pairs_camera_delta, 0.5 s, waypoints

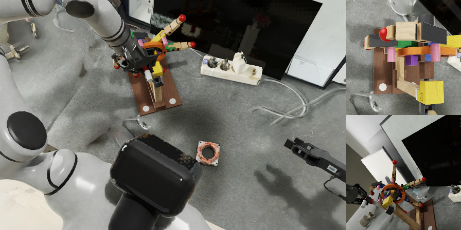R 291 70 754, -65 -46 60, 68 -2 73, 43. L -68 -119 834, 26 28 93, 92 -37 -15, 14. Camera 1013, 0 -38 -93

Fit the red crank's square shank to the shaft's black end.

R: position x=+0 y=+0 z=+0 rotation rx=-0.1 ry=+0.0 rz=+0.1 grip=+1 | L: position x=+5 y=+5 z=+15 rotation rx=+0.0 ry=+0.1 rz=+0.1 grip=-14
